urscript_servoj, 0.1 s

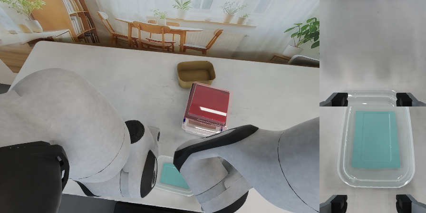R joints -35 18 55 -166 66 182 -90, 285 -135 36, 0 24 -97, 100 -5 -1, 55. L joints -3 15 -29 -162 -35 179 -36, 312 54 38, 0 -15 -99, 100 -8 1, 54. Camera 137 2 768, 49 7 -87, 16 -99 1
servoj([-0.6038, 0.3100, 0.9619, -2.8930, 1.1555, 3.1685, -1.5635]) # right
rq_move(76) # right
servoj([-0.0488, 0.2620, -0.4997, -2.8262, -0.6153, 3.1307, -0.6218]) # left
rq_move(80) # left

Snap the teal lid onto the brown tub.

servoj([-0.6667, 0.3831, 0.9821, -2.8784, 1.1735, 3.2415, -1.6230]) # right
servoj([-0.0601, 0.2805, -0.4809, -2.8472, -0.6105, 3.1600, -0.6242]) # left
rq_move(76) # left
